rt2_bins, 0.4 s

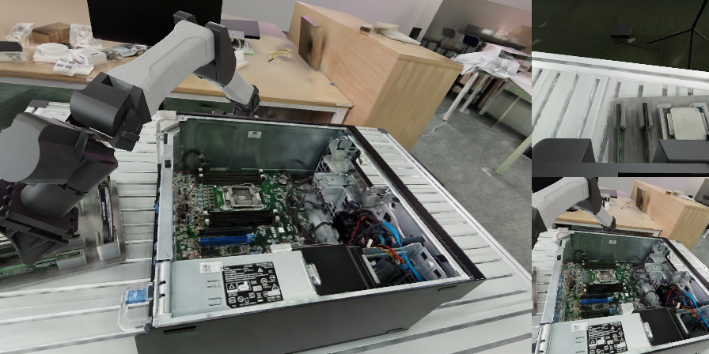R 611 -98 46, 53 -48 -70, -73 -68 -9, 16. Camera 764 221 464, -77 -10 -62, -29 93 22

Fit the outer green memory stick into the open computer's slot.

0 128 126 127 128 128 128 199
